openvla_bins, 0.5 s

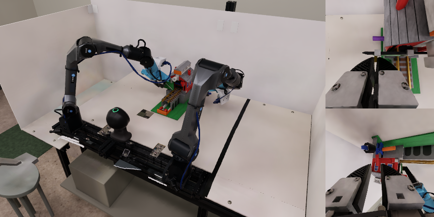R 216 -116 1185, -35 -1 94, -85 43 -32, 24. L -12 -127 1240, 28 43 86, 85 29 -43, 6. Camera 840, 0 -82 -57

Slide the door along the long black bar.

128 128 128 128 128 128 64 128 129 128 128 128 128 0
